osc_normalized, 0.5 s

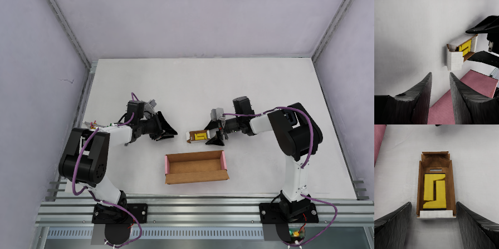R 309 -25 18, -9 95 -30, 100 9 -1, 60. L 311 118 45, 39 -69 -61, 3 -65 76, 23. Camera -167 21 946, 50 4 -87, 0 -100 -4

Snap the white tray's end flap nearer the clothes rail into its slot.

[-0.003, -0.001, 0.010, 0.018, -0.003, 0.008, -0.39, 0.000, 0.000, 0.000, 0.000, 0.000, 0.000, 0.46]
